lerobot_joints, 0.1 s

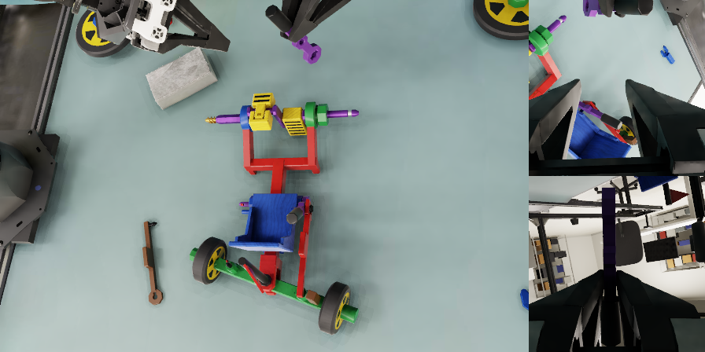R joints -42 12 9 61 88 78, 115 -68 231, -74 48 -47, -61 -77 18, 7. L joints 15 -8 18 -20 36 -34, 79 15 263, 1 -71 -70, -50 -61 61, 30. Camera -244 -205 707, 34 29 -89, 10 -96 -27
{"right_j1.pos": -42.0, "right_j2.pos": 12.1, "right_j3.pos": 8.5, "right_j4.pos": 61.3, "right_j5.pos": 88.1, "right_j6.pos": 78.4, "right_grip.pos": 10, "left_j1.pos": 15.0, "left_j2.pos": -8.3, "left_j3.pos": 18.2, "left_j4.pos": -20.2, "left_j5.pos": 36.1, "left_j6.pos": -33.9, "left_grip.pos": 45}

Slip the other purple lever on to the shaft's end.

{"right_j1.pos": -41.1, "right_j2.pos": 12.8, "right_j3.pos": 6.1, "right_j4.pos": 68.0, "right_j5.pos": 92.4, "right_j6.pos": 81.0, "right_grip.pos": 0, "left_j1.pos": 15.7, "left_j2.pos": -9.5, "left_j3.pos": 15.8, "left_j4.pos": -19.5, "left_j5.pos": 36.6, "left_j6.pos": -27.0, "left_grip.pos": 46}
